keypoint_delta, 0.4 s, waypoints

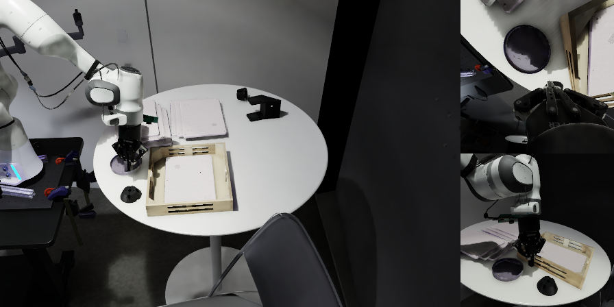R -351 944 1038, -9 96 -28, 96 1 -29, 2. Camera 1006, 0 65 76, 100 0 0

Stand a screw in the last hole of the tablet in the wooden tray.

R620487446457448421447448419
